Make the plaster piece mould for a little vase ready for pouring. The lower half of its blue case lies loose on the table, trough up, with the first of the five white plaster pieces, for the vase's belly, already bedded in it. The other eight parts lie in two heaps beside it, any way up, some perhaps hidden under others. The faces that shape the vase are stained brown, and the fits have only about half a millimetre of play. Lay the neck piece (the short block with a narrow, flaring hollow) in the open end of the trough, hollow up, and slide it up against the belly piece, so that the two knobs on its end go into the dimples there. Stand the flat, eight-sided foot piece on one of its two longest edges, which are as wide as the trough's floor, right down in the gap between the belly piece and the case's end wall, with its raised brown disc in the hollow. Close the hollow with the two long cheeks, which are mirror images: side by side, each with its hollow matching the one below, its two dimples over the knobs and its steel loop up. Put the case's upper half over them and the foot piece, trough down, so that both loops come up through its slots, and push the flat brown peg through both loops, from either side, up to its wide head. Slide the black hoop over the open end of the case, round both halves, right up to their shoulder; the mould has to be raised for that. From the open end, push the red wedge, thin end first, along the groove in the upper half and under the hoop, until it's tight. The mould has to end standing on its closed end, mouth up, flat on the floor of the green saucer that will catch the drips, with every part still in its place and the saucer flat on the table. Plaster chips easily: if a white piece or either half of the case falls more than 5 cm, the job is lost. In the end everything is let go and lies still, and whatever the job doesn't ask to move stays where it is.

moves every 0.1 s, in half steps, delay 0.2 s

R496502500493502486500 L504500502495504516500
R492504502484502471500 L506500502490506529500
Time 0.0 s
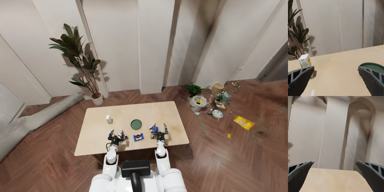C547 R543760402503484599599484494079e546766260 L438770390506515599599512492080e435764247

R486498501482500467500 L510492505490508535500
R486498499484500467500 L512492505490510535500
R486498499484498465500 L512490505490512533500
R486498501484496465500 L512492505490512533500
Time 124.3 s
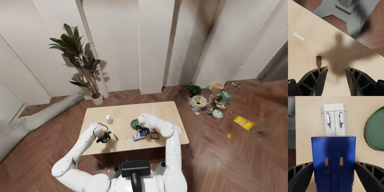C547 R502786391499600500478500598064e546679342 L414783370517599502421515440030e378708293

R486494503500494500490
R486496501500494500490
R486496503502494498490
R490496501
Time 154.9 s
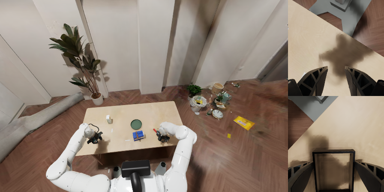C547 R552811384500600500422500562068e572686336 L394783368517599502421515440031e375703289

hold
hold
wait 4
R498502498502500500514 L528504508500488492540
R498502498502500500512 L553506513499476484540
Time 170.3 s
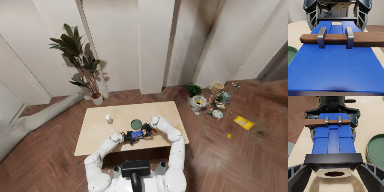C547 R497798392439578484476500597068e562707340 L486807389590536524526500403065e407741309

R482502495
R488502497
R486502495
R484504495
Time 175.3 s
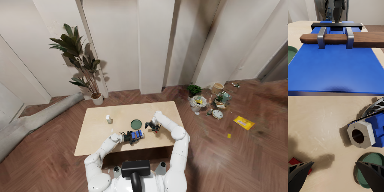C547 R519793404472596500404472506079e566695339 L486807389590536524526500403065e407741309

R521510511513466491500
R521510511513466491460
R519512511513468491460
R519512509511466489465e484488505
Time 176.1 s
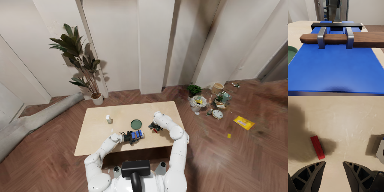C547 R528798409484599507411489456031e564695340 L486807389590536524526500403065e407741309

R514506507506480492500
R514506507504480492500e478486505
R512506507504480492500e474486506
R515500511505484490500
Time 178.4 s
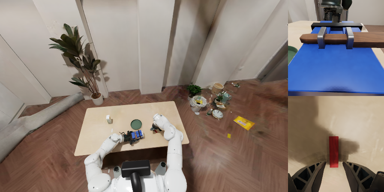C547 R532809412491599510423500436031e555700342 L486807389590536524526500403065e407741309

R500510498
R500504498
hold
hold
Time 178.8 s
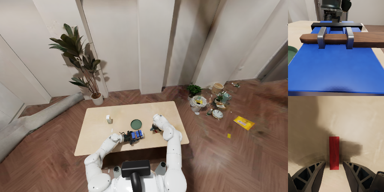C547 R531810412492599510423500436031e553701343 L486807389590536524526500403065e407741309

R500502500500502500470
R500502500500502500470
R500500500498500500484
R500500500498500500486
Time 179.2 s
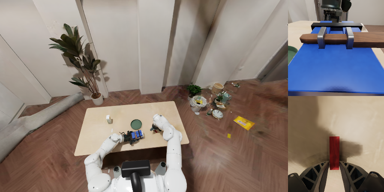C547 R531810412491599510423500437015e553701343 L486807389590536524526500403065e407741309

R500500500500500498486
R502502500500500498486
hold
hold
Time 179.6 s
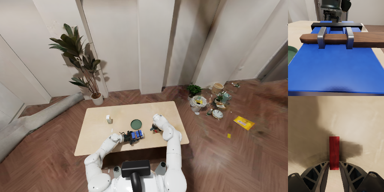C547 R532811412492599510423500437015e553701343 L486807389590536524526500403065e407741309

hold
hold
R496482496500510500490
R492464494502518498490
R482458493502528500490
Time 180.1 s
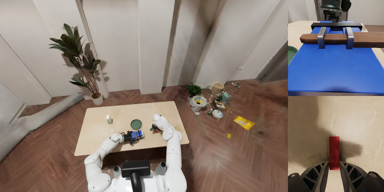C547 R532810412493599510421501439015e554700343 L486807389590536524526500403065e407741309

R478466493502534500490
R479472491504536500490
R479474489504536500490
R479474489504536500490e500472498
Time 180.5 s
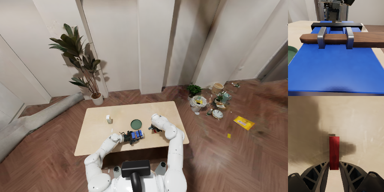C547 R529804410498599513409503459015e557694342 L486807389590536524526500403065e407741309

R477474491504536500490e494472500
R481474491504534498490
R479474491506534498490
R477474489506536500490
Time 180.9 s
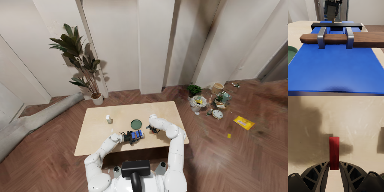C547 R526800408502599515401504486015e557690342 L486807389590536524526500403065e407741309

R475474488506536500490
R477474489506534500490
R477474489508534502490
R477474489508534502490
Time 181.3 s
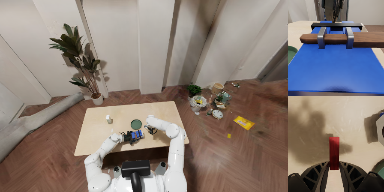C547 R522795405507598518401505513015e557686341 L486807389590536524526500403065e407741309

R479474489508536502490
R477474489508536502490
R477476489508534502490e500500500
R477476489508534502490e500502500
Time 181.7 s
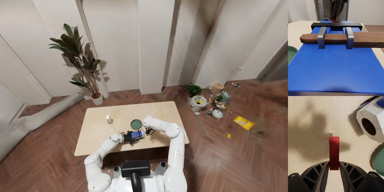C547 R519791403512597522408502539015e556684341 L486807389590536524526500403065e407741309

R477480485508534502490
R477480485510534503490
R475478484510534503490
R477476487510534505490
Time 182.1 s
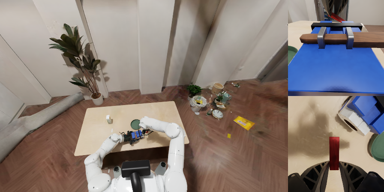C547 R515787401517595525421498562015e555684341 L486807389590536524526500403065e407741309

R477476489512534505490
R479480487512534505490
R477484487512532505490
R479490487510530505490
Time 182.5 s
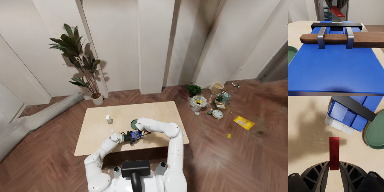C547 R512782399522594528440490579015e553684342 L486807389590536524526500403065e407741309

R479496487510526505490
R483498491508520502490
R483502489506520502490
R484502491508522504490
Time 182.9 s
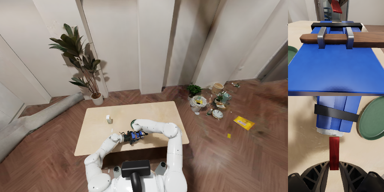C547 R509781397525592530457483589015e551685342 L486807389590536524526500403065e407741309

R484504491510522505490
R488502493506512502490
R492502494
R496500498
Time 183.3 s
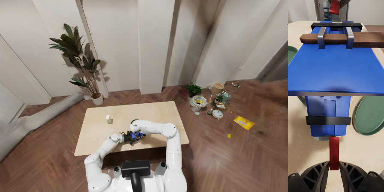C547 R506782395528591532469477592015e549687343 L486807389590536524526500403065e407741309

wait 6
R498506500
R498514498
R500518498
R502518500
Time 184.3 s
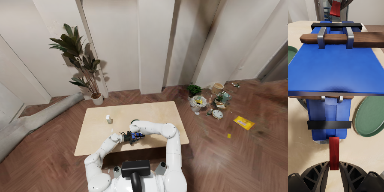C547 R506783395528591532470477592015e548688343 L486807389590536524526500403065e407741309

R502512500
R502508498e490494501
R502506494e490490499
R504502492 L502498500
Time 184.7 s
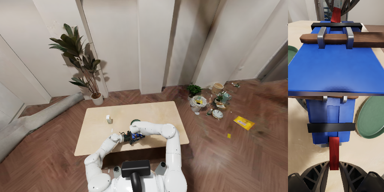C547 R506785395527591532470476593015e548689343 L486807390590537524526500403065e407741309

R504508494484502499490 L502498500
R504510498470506502490
R504510504466508506490
R502510504465506508490
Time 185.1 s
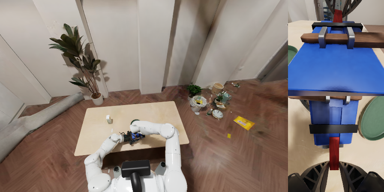C547 R506786394527594522471486595015e546689343 L486807389590537524526500403065e407741309

R498510504477504511490
R494510502491502514490
R490508497495502510490
R490506495498500506490
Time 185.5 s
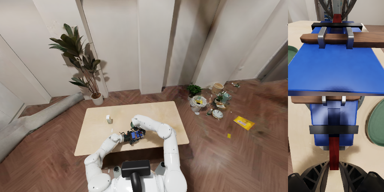C547 R505788394520598505474500597015e543691344 L486807390590536524526500403065e407741309

R484504495498500506490
R482504493
R484502495
R482500495
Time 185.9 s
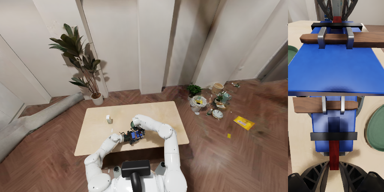C547 R502788394516599504475500597015e543692344 L486807390590536524526500403065e407741309

R482500495
R484500495
R486500495
R486498495
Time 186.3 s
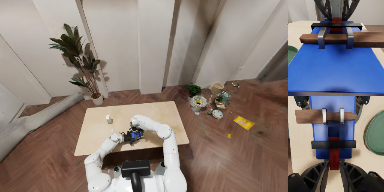C547 R499788393516599504475500597015e541692344 L486807390590536524526500403065e407741309

R486500495
R484500495
R482500493
R478500493 L504500498
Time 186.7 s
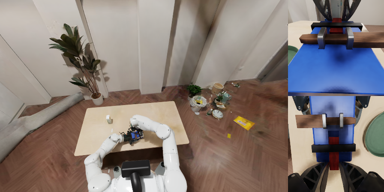C547 R498788393517599504476500597015e540692344 L485807390590537525526500404065e407741309

R477500491 L504500498
R477500491 L506500498
R473500488 L506500496
R471502486 L508500496
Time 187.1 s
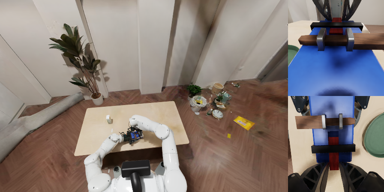C547 R497788393517598505476500597015e538693344 L485807390590537525527500404065e407741309

R469502484498496504490 L508500494
R467502484498496504490 L510500495
R469504484496494506490 L510500495
R500500500500500500490 L512500493
